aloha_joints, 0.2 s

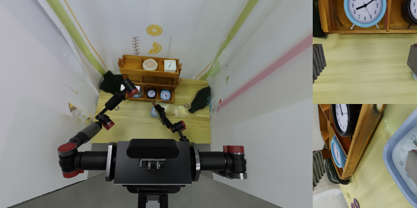R joints 96 -100 -116 -83 -3 38 86, 396 -7 82, 71 40 -57, -50 -27 -82, 69. L joints -126 -101 136 -86 -14 112 -46, 474 160 184, 16 -2 -99, -9 -100 0, 70. Camera 28 -3 1267, 32 -1 -95, 0 -100 1
[-2.199, -1.764, 2.381, -1.508, -0.237, 1.949, -0.810, 1.00, 1.679, -1.746, -2.023, -1.456, -0.048, 0.672, 1.504, 0.99]

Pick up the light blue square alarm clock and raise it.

[-2.199, -1.764, 2.381, -1.508, -0.237, 1.949, -0.810, 1.00, 1.630, -1.735, -2.026, -1.494, -0.066, 0.661, 1.512, 1.00]
